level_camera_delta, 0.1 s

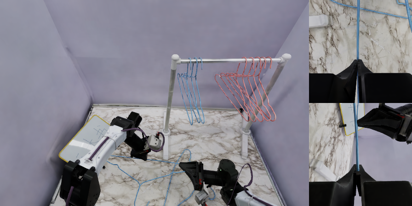R 131 721 294, -98 10 15, -8 -99 13, 4. L -34 732 340, 63 75 -20, -17 -12 -98, 3. Camera 896, 1 72 69, 100 -1 0

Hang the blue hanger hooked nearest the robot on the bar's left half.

R500500500500500500496 L500500500500500500526
